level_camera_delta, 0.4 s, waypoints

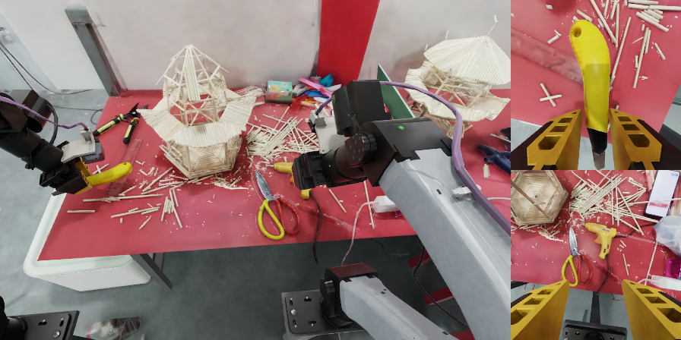R 143 414 321, -11 86 49, 98 0 22, 64. L -396 526 367, 34 94 8, 42 -8 -90, 31. Camera 589, 3 79 62, 100 -4 0

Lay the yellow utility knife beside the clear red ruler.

R475545492512498502488 L469494573507452505469
